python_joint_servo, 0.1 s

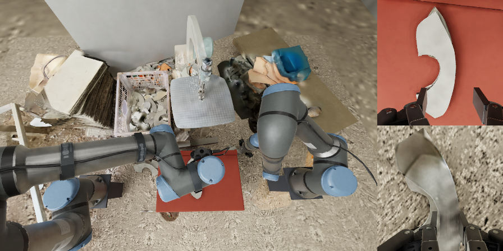R joints -21 -148 -148 23 87 135, 235 -348 56, 3 -7 -100, -92 -39 0, 27. L joints -162 -103 -107 -60 90 -77, 41 3 405, 0 1 -100, 9 -100 -1, 57. Camera -2 76 1144, 38 -3 -93, -4 -100 2
right.servo_j([-0.372, -2.582, -2.587, 0.405, 1.515, 2.353])
right.gripper.move(0.027)
left.servo_j([-2.820, -1.792, -1.872, -1.055, 1.571, -1.352])
left.gripper.move(0.057)

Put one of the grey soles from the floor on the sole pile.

right.servo_j([-0.373, -2.384, -2.645, 0.268, 1.515, 2.351])
right.gripper.move(0.000)
left.servo_j([-2.830, -1.765, -1.843, -1.107, 1.571, -1.361])
